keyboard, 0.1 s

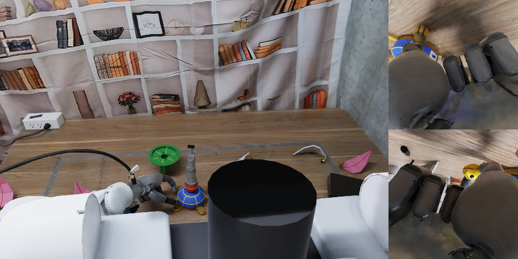R 119 781 693, -46 76 47, -12 47 -87, 22, tips -31 -156 225, -28 -186 227, -7 -148 128, 12 -151 122, 32 -151 116. L -66 788 702, 57 82 2, -21 12 97, 43, tips -45 142 233, -45 195 233, -12 147 136, 10 150 133, 29 151 125. Camera 813, 0 59 81, 100 0 0

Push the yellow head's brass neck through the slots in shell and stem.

R> a2 x22 L> z3
